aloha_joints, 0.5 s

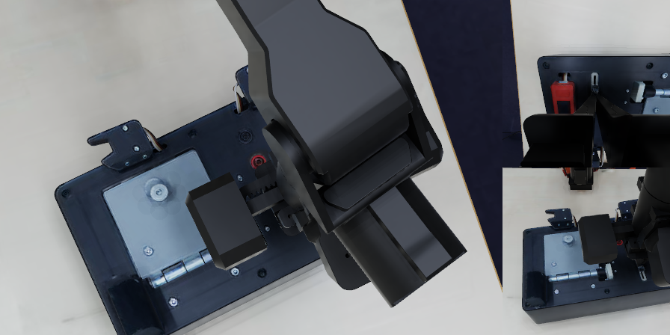R joints 20 101 77 -66 0 10, 298 107 96, 0 0 -100, 17 -98 0, 0. Camera 405 27 764, -21 6 -98, 28 96 0
[0.342, 1.755, 1.343, -1.156, -0.003, 0.167, 0.00]

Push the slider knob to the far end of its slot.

[0.339, 1.805, 1.409, -1.165, 0.004, 0.160, 0.00]
